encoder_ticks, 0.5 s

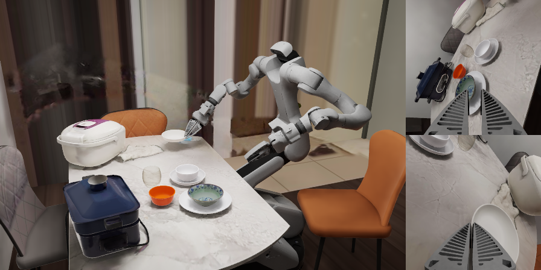R joints -86 -54 -6 -157 -4 -76 26, 463 -209 85, 69 15 -70, 65 -56 52, 3. L joints 127 18 -58 -144 4 -2 -55, 364 377 176, 80 -27 -54, -60 -41 -69, 26. Camera 1067 1677 817, -33 -88 -34, -94 35 0
1066,1435,1975,263,2008,1183,2341,3,3496,2258,1391,409,2090,2031,1422,26

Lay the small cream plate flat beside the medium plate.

1126,1352,1962,398,2054,1493,2459,0,3496,2258,1391,409,2090,2031,1422,28
